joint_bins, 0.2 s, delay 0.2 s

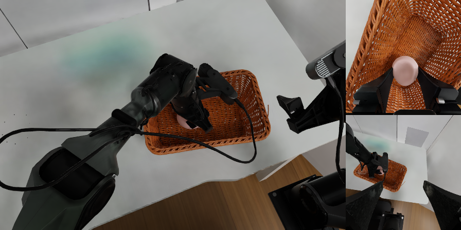R joints -1 29 -40 1 60 -13, 173 -301 299, 71 3 -71, 17 -98 14, 89. L joints -57 143 -122 -5 64 21, 288 -148 68, 1 -17 -99, -96 -27 3, 55. Camera 18 2 760, 37 -14 -92, -36 -93 0

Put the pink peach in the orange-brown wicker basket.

126 127 128 130 128 126 227 128 128 127 128 129 127 217
